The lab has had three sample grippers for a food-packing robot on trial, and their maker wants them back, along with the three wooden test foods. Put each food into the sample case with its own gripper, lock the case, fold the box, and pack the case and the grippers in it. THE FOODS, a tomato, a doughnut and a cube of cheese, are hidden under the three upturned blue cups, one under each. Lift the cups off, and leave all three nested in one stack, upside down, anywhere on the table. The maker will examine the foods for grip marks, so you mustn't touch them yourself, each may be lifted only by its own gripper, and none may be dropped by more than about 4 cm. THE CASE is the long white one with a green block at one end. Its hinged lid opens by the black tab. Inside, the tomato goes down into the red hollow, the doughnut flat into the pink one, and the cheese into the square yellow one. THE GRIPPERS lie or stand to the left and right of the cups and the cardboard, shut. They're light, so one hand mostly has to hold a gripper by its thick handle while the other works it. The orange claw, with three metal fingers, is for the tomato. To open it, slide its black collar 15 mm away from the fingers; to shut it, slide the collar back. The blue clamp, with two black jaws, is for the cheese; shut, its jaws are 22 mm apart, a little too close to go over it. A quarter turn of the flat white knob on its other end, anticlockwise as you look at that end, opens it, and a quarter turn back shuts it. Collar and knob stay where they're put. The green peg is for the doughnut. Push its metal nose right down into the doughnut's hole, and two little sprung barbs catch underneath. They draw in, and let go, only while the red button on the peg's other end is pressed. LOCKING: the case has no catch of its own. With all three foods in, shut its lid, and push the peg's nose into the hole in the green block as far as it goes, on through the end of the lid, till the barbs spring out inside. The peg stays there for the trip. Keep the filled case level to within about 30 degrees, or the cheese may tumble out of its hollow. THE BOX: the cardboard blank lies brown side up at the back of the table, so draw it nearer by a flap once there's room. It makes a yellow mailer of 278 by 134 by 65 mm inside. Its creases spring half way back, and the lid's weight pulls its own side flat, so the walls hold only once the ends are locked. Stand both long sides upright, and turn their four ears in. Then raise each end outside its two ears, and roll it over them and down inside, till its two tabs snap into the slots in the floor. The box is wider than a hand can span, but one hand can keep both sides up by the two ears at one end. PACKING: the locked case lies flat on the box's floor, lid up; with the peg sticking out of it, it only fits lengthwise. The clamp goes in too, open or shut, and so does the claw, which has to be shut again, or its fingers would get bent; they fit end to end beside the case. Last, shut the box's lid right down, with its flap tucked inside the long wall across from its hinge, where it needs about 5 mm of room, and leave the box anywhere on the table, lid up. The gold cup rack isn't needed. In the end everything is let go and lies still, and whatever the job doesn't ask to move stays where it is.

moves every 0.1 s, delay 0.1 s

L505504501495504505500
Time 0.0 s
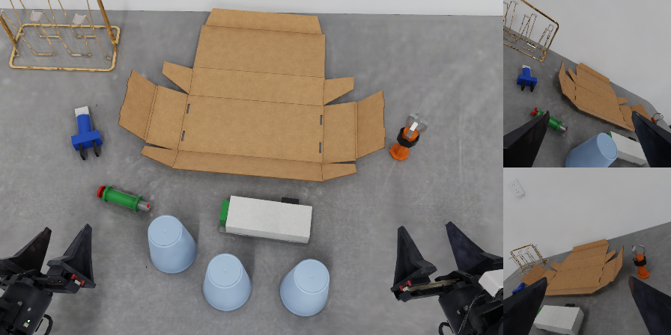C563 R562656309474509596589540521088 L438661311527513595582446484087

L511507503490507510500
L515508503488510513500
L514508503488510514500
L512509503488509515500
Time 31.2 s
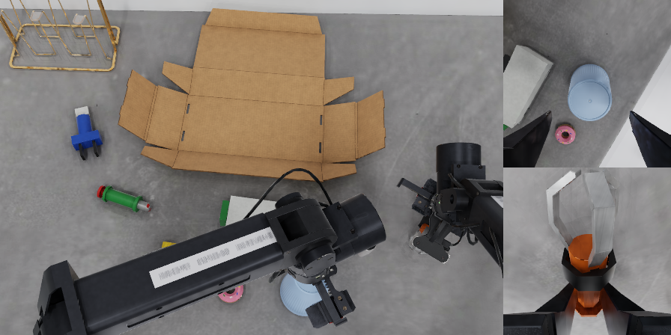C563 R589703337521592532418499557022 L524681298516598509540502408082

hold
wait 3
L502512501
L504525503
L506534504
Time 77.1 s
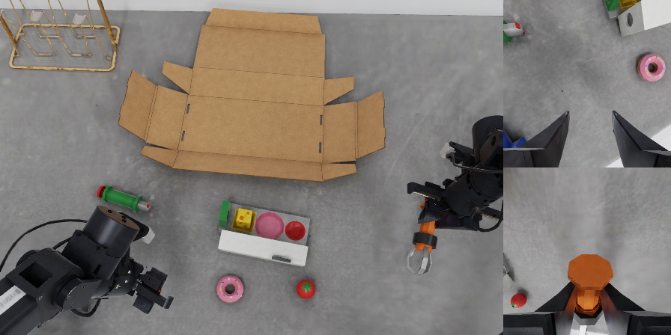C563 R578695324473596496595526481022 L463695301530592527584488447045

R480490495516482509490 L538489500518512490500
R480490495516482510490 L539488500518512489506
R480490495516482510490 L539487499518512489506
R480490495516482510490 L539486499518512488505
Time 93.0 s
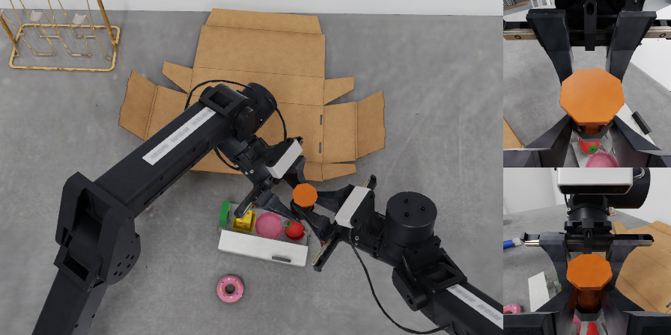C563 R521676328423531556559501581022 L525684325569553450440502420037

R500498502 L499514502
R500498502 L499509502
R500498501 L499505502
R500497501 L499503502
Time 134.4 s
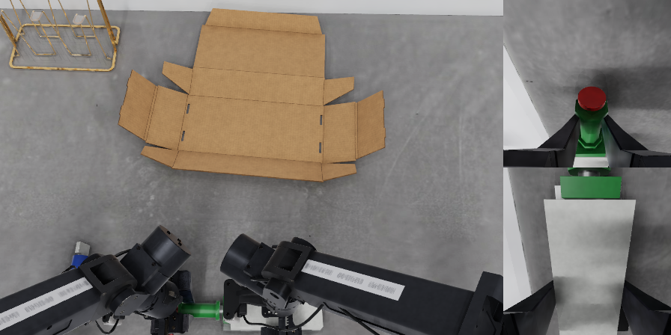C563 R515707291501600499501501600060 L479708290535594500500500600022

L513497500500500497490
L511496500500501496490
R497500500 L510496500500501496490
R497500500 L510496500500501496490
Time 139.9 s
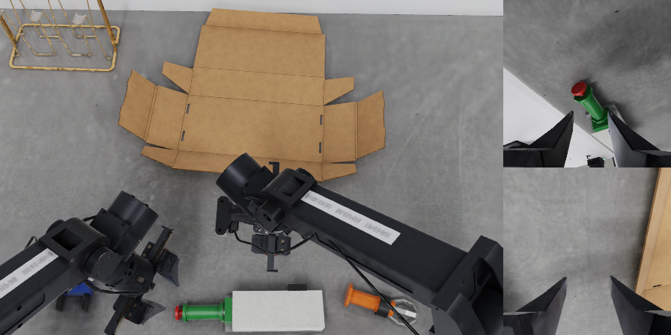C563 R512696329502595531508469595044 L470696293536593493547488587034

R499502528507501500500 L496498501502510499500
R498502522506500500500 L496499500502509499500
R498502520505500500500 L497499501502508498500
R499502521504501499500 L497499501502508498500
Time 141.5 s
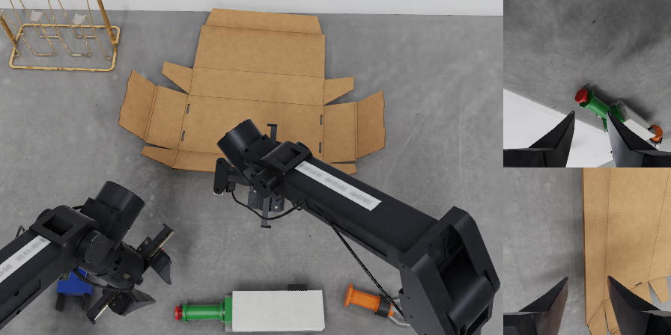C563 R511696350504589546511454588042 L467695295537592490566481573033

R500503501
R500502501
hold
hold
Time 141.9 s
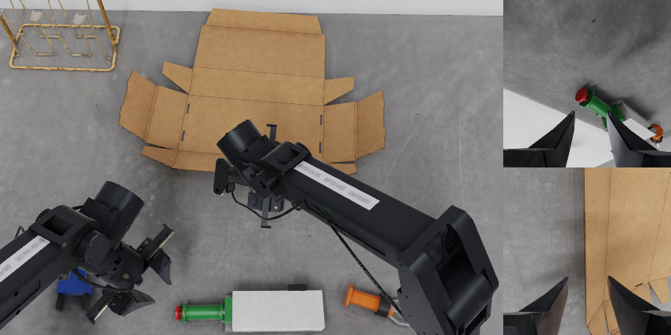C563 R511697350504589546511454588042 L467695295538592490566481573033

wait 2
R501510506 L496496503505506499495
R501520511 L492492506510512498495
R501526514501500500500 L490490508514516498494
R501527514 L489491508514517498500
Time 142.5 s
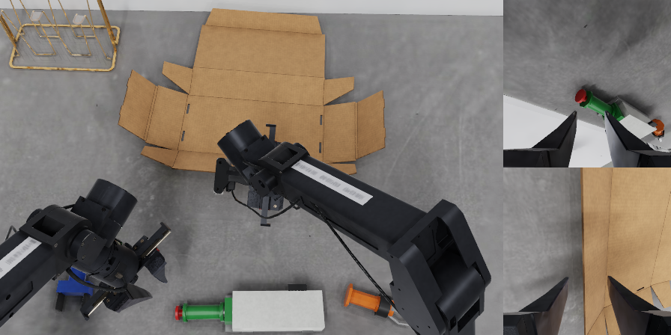C563 R512702353505589546511454588042 L465693296539592494571474566028

R500513512501500500468 L489492509515518499500
R500499509500500500468 L489492509515518499500
R499491507500500501471 L489492509515518498495
R501492506499500500486 L489492509515518498495
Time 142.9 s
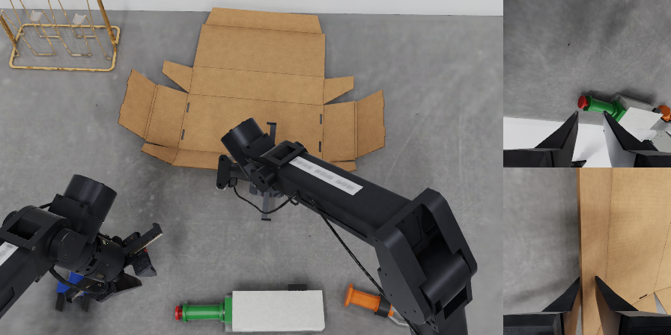C563 R512705358505588548511452587011 L461690299541591502581462544024

R502499499497499500492 L491492508515518498495
R501506494496499500500 L491493508515518498500
R501501497496499500500 L491494508515518497500
R502493503496499500500 L491494508515518497500
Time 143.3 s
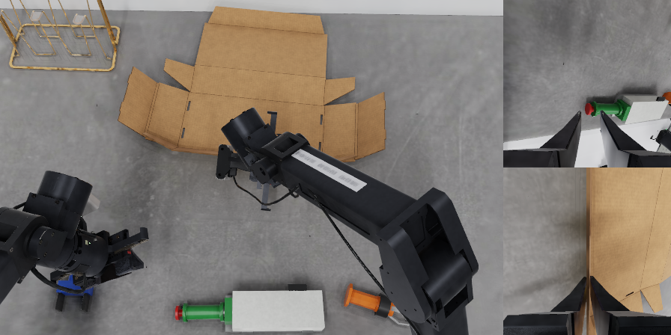C563 R512702361505586550511449585003 L457687303544589509587455519019

R501493492492498500500 L492495508515518497495
R500497480490498500498 L492497508515518497495
R499500467487497500498 L493498508515519497494
R498499459484496501498 L493498508515519497500
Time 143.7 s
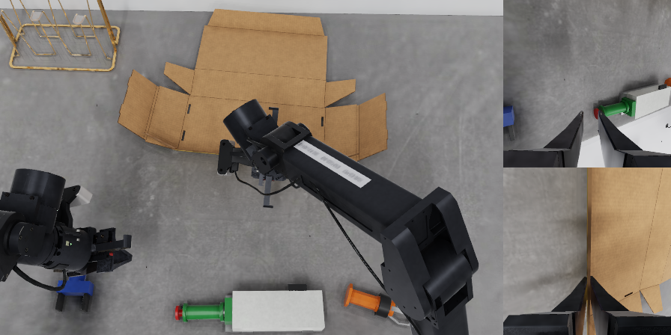C563 R513700360505589546511454588002 L454685305549586515587451497015

R498500454482496501498 L493498508516519497500
R498500452481496501498 L493499508516518497500
R498501451481496501498 L493500508516519497500
R499500450480496501498 L493500508515519496500
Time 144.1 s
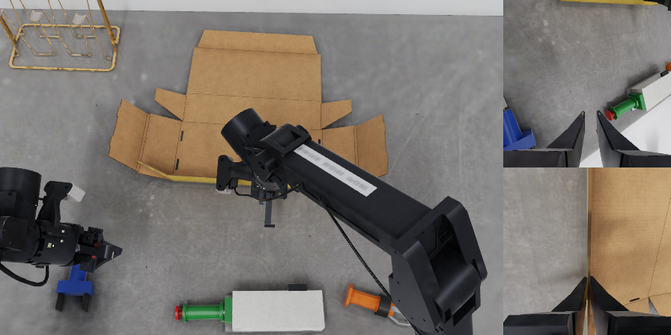C563 R511699345501596528507472596002 L450684309555581519581452467012

R499500452481496500498 L493501508515519496495
R499500453482497500498 L493500508516518496495
R499501459484497500498 L494499508516518496500
R500503464485498500498 L494500508516519496500
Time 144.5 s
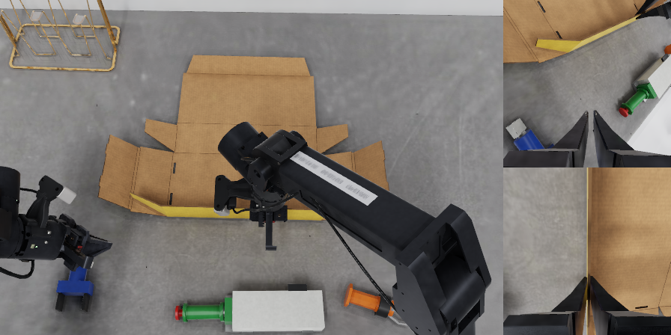C563 R510699331500600509503491600002 L446685312562576520570457443005

R501502476490499500498 L494501508516519496500
R501500484494499500498 L494502508516518496500
R501499490496499500498 L494502508516518496500
R501499491497499500498 L494502507516518495500
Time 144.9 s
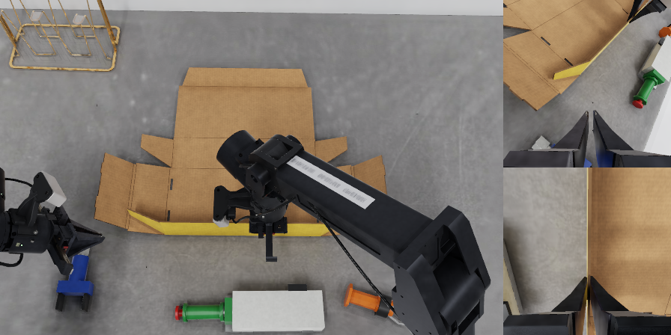C563 R510700326500600501502499600002 L443686315568571519557466425004

R501499491497499500498 L493503507516518495495
R501499492497500500498 L494504507516518495495
R501499494 L494505507515518496500
R501499496 L495505506515518495500
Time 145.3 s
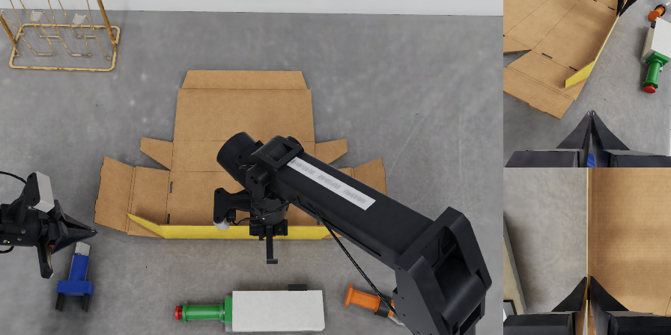C563 R510700324500600499502501600002 L439689318575565516535482408000

R501499498 L497505506515517495500
L499505505515517495500
L506502504510512496500
L511500501505506496500
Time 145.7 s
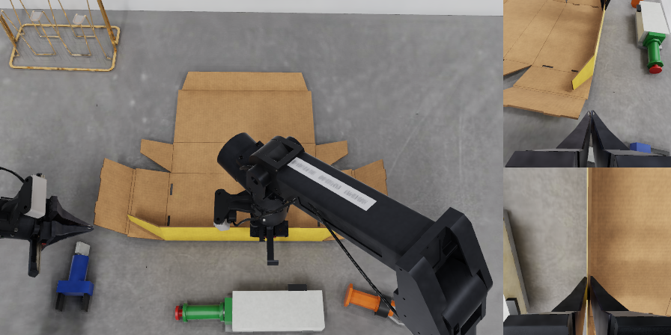C563 R510700324500600499501501600002 L436691320579560511517497401000

L513498500502502497500
L512499500501501497500
L511499500500501497500
L511500499500500497500
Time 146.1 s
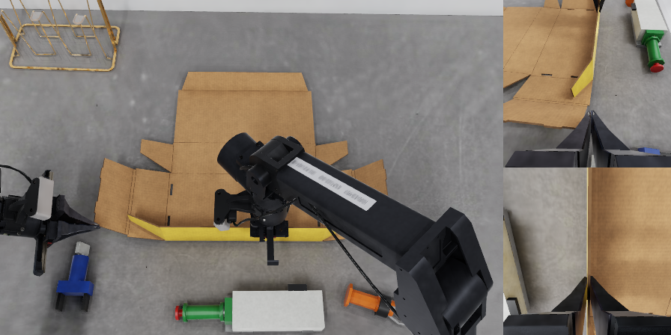C563 R510700324500600498502502600002 L439691321580559510510503401000

L511500499500500497500
L508499499499500497500
L505499499498499497500
L504499498498499497500
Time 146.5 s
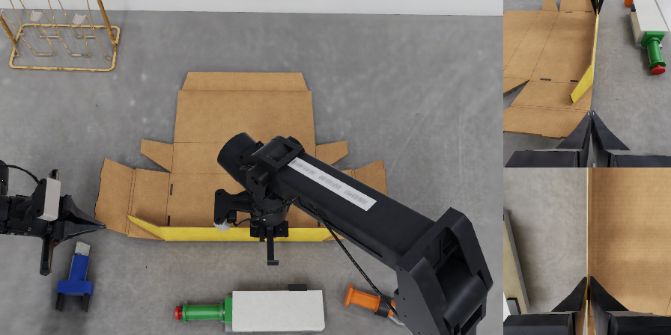C563 R510700324500600498502502600002 L442692321580559510508505400000

L504499499498499497500
L504499499499499497500
L503499498498499497500
L502500498
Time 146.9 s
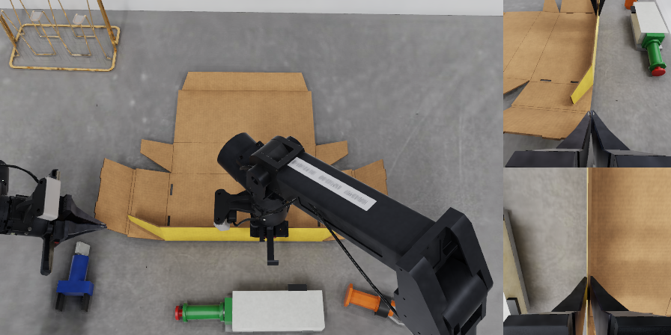C563 R510700324500600498502502600002 L442691321581558510509504400000

L502500499
hold
hold
hold
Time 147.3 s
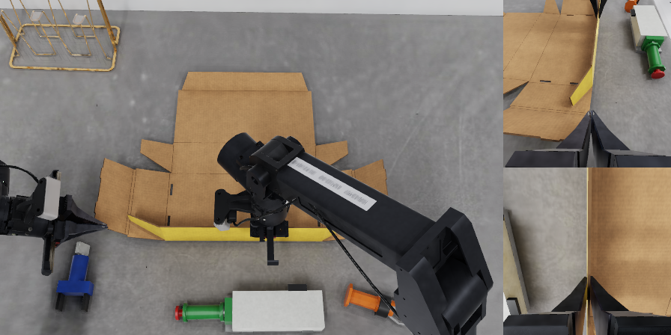C563 R510700324500600498502502600002 L442691321582557510510503401000

L506511505
R500500501499500500498 L512522511500501500500
L520525512
L524520510
L521510517
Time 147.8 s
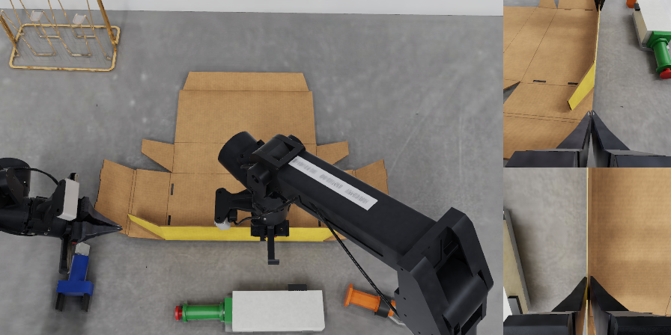C563 R511699324500600498502502600002 L448698323582557507508501400000

L516504527
L516500530
R498501499 L520498529503499500500
L524498523
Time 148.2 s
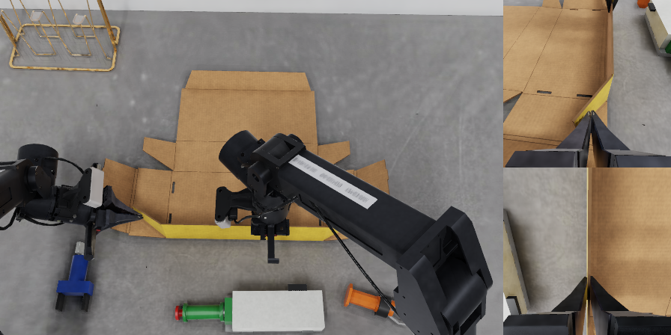C563 R511700324500600498503502600002 L455701330582557507508501400000

L526498519
L505493520
L481487523
L467485523
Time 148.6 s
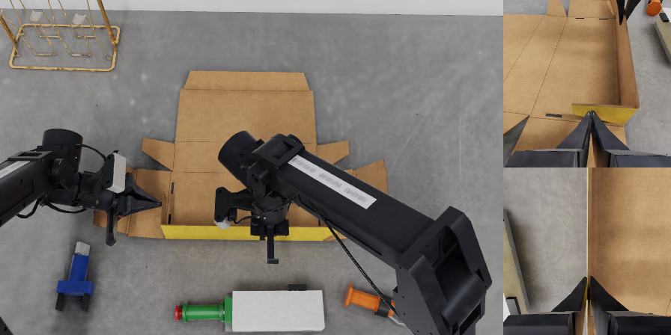C563 R510700324500600498502502600002 L461699337582557508509501400000

L479491512
L487494517501504501500
L487495528502505502500
L484495535502505502500
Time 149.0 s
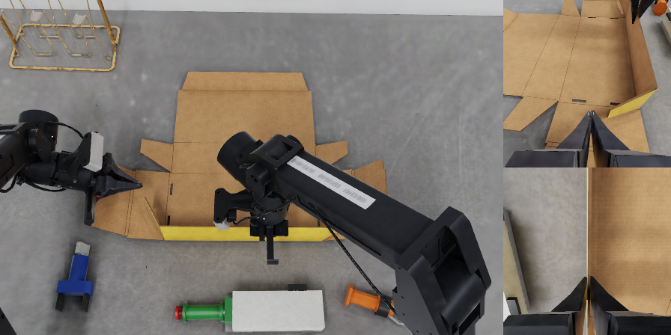C563 R510700324500600498502502600002 L453695344582557507508501400000

L488498521501503502500
L489500520500504503500
L488500528500505504500
L485500536501505504500
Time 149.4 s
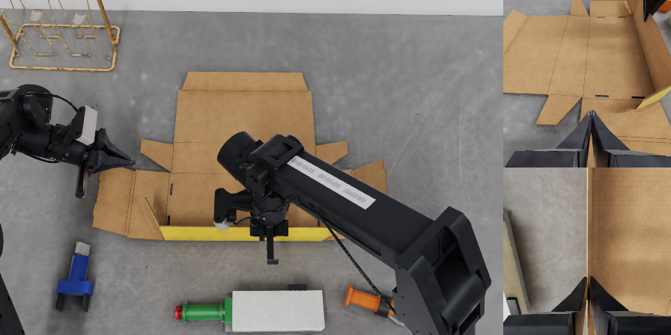C563 R510700324500600498502502600002 L449694355582558504503502400000

L489501521500504503500
L493512516500504503500
L495523520500504503500
L496522517500503503500
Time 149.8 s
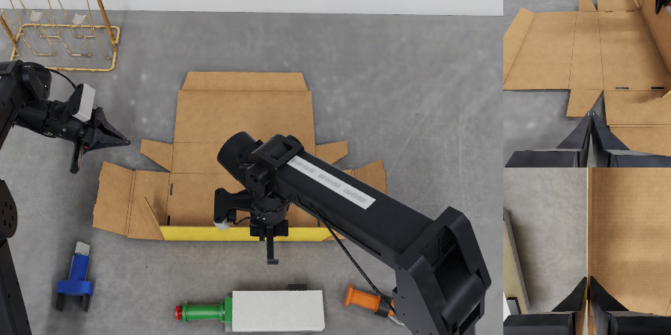C563 R510700324500600498502502600002 L446695365581559501499503400000

L495524507500502502500
L495526503
L505526504
L516520503
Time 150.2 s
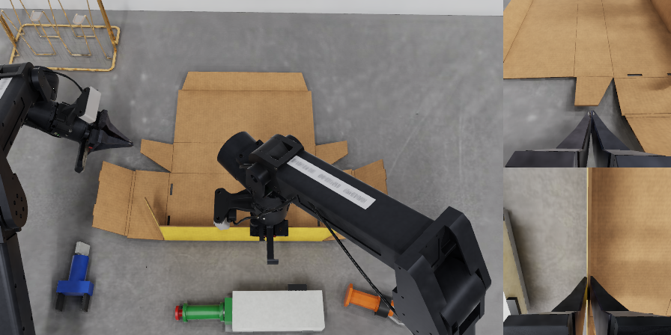C563 R510700324500600498502502600002 L445704367580560499497502400000

L522502503
L523489502
L520479502
L520478501
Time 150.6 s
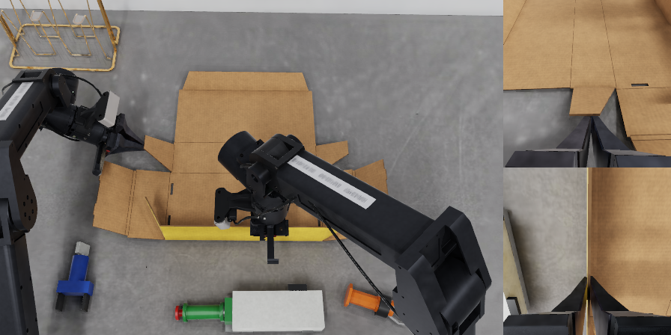C563 R510700324500600498502502600002 L453704367580560498496502400000

L524483501
L528486502
L518490501501499494529
L506491501501498487529
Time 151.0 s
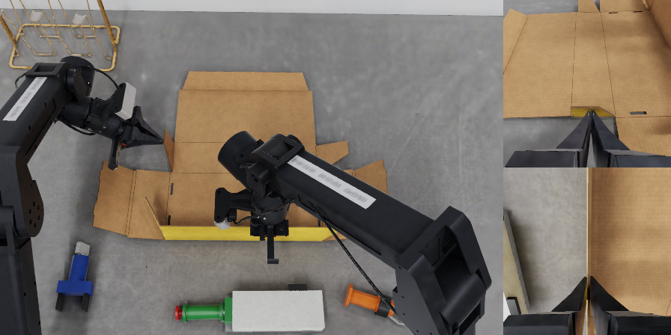C563 R510700324500600498502502600002 L462698367580560498496502400003

L498491502501497482540
L497491502502497481533
L503500501502499483539
L506508501502499486525
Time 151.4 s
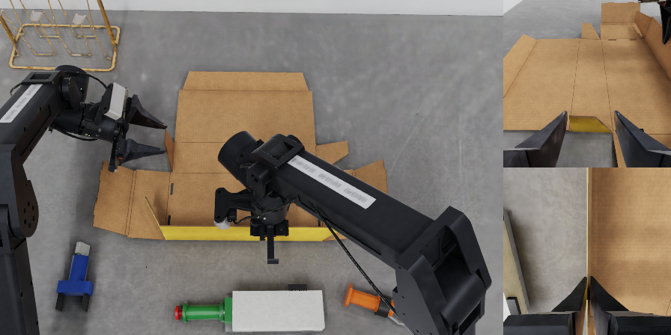C563 R510700324500600498502502600002 L463695366589545500500501400049

L509518501502500492511
L510522502502500497500
L507510491
L503496480
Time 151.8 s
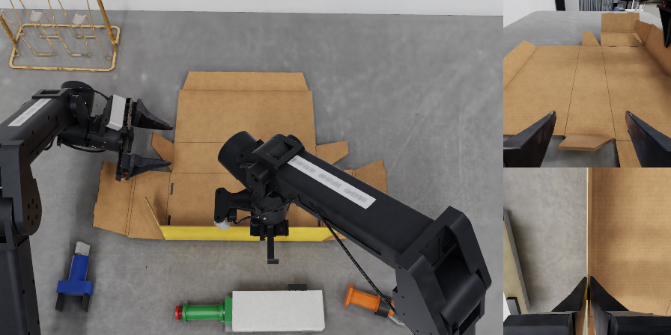C563 R510700324500600498502502600002 L466701365594533501501501400074

L500482477
R501500502 L500480477
R502500504 L500485474
R502500504 L500489472
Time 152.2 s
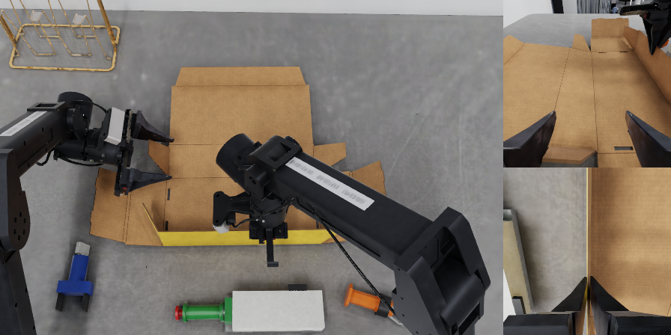C563 R510700322500600496500504600002 L467695355594533501501502400074

R501499504 L499496472
R501500504 L499502475
R501499504 L499505481
R501499504 L498509485499500503500
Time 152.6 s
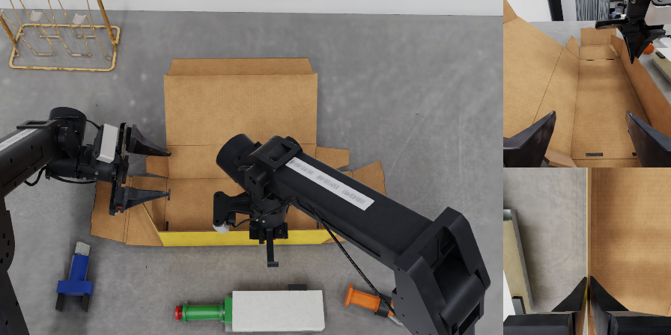C563 R510700322500600496500504600002 L467691346595531502501504400074

R501499504 L498511487499500504500
R501499503 L498512488499500504500
R500499502 L498513490499500505500
L497513492498500505500
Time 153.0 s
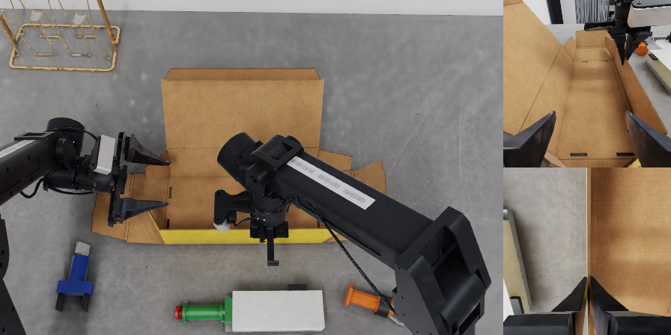C563 R510700323500600496501504600003 L467691341596529502501504400074

L497515493498499506500
L497516493499499506500
R499500498 L497517495499500506500
R499500498 L497515498499500506500
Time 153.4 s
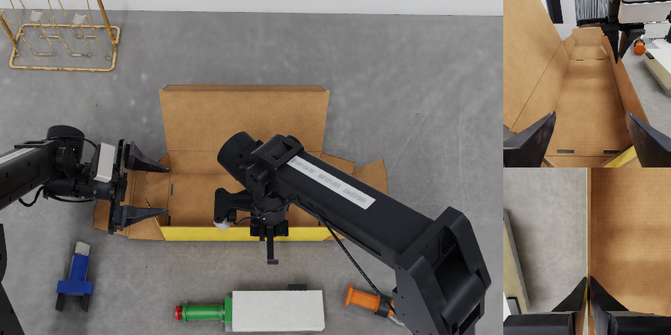C563 R511700324501600498502502600003 L467693339596529502501504400074

R499500497 L497513499499500506500
R499500497 L497512499499500505500
R499500497 L497512499499500505500
R499500497 L497512499499500505500
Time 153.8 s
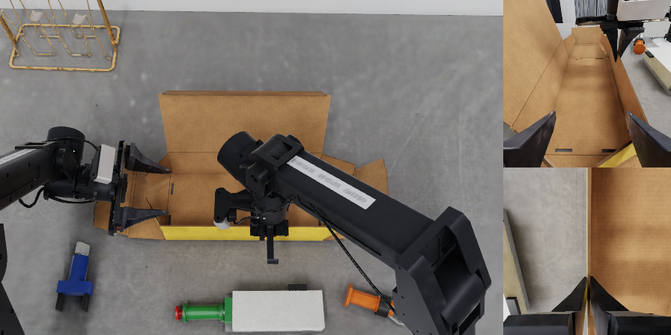C563 R511700324501600498502502600002 L467693339596529502501504400074

R500500498 L497512499498500506500
R500500498 L497510499499500505500
R500500498 L498508499499500504500
R500500498 L498507500499500504500
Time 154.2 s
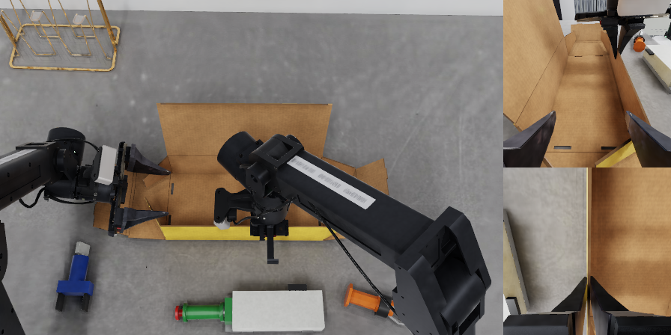C563 R511700324501600498502502600002 L467694338595530502501504400074

L498507500499500504500
L498506500500500503500
L498506500500500503500
L498506500500500503500
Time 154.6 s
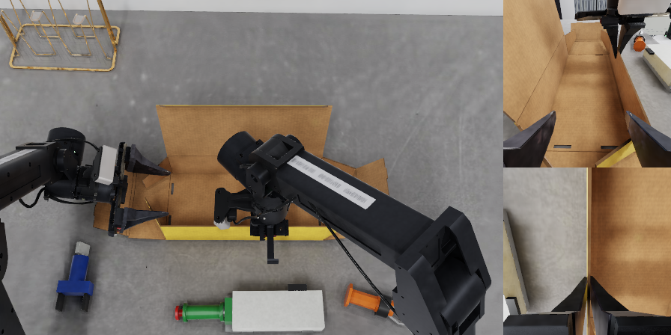C563 R511700324500600498502502600002 L467695338595531502501503400074

L499506500500500503500
L499506500500500503500
L498506500500500503500
L498506500500500503500
L498506500500500503500
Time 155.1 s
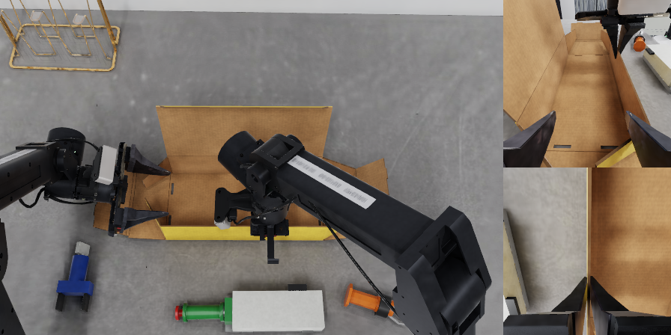C563 R511700324500600498502502600002 L467695338595531502501503400074

L499506500500500503500
L499506500500500503500
R500500499500500500520 L498506500500500503500
R499500499500500500520 L498506500500500503500
R500501500500500499515 L498505500500500503500
R502501502 L499505500501500503500
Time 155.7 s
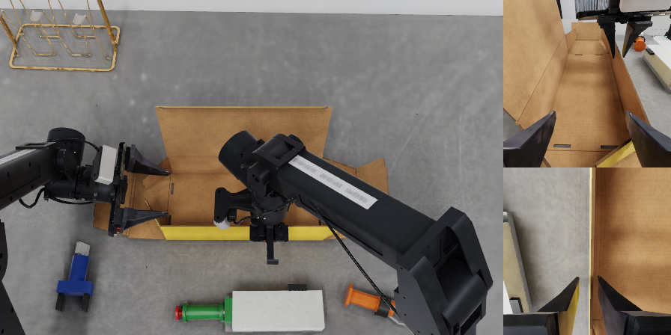C563 R510699323498600496502504600020 L467695338595531502501503400074

R502501503 L499505500501500503500
R502502503 L499505500501500503500
R501502501 L498505500501500503500
R506484503501502502500 L499505500501500503500
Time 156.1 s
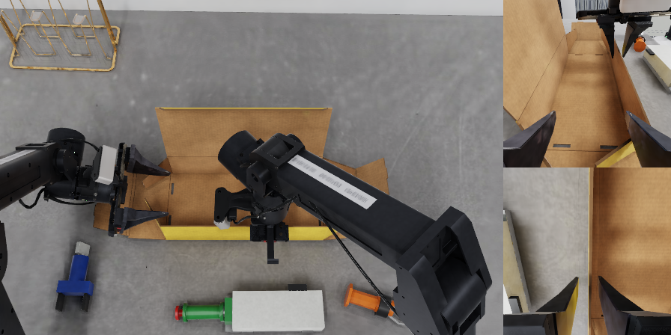C563 R510699324500600497502503600021 L467695338595531502502502400074

R511466505502504505500 L499505500501500503500
R522469511503507511495 L499505500501501503500
R530483514503509516495 L499505500501501503500
R521497510502506511500 L499505500501501503500
